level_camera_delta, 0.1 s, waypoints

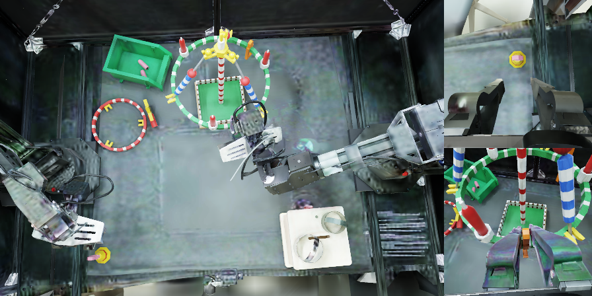R 43 837 248, -32 50 80, 93 2 36, 7. L -338 894 -51, -1 97 -25, -100 1 6, 35. Camera 1052, 0 98 21, 100 0 0

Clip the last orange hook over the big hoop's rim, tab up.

R503511501500501498493 L500500500501500499499
